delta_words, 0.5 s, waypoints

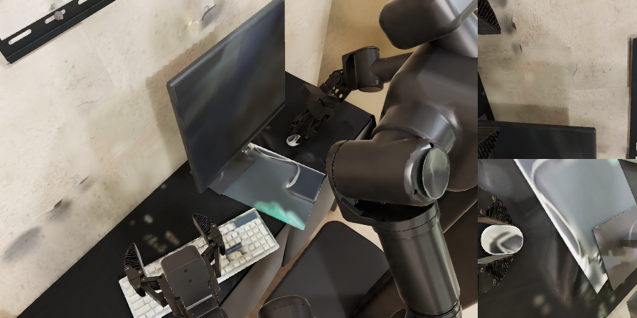R 184 1040 831, -53 81 -25, -42 0 91, 38. L -145 611 284, -46 27 85, 88 0 48, 105. Camera 1062, -2 82 58, 100 2 0

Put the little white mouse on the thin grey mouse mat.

R right 1 up 53 near 24 tipnear 2 cw 5 tipleft 1 close 38
